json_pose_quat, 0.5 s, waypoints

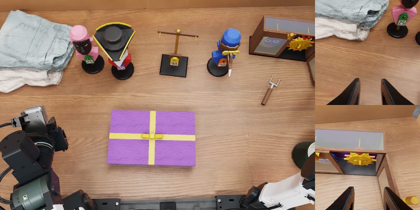R 431 -495 223, 76 -12 -64, -14 -99 2, 29. L 234 321 205, 81 15 -57, 19 -98 1, 22. Camera 34 33 899, 33 -1 -94, -2 -100 0
{"right": {"position": [0.431, -0.495, 0.223], "rotation": [0.041, 0.904, -0.058, 0.421], "gripper": 0.029}, "left": {"position": [0.234, 0.321, 0.205], "rotation": [0.041, -0.882, -0.086, -0.462], "gripper": 0.022}}

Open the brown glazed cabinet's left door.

{"right": {"position": [0.460, -0.408, 0.214], "rotation": [0.043, 0.907, -0.108, 0.405], "gripper": 0.030}, "left": {"position": [0.234, 0.320, 0.205], "rotation": [0.041, -0.882, -0.085, -0.462]}}
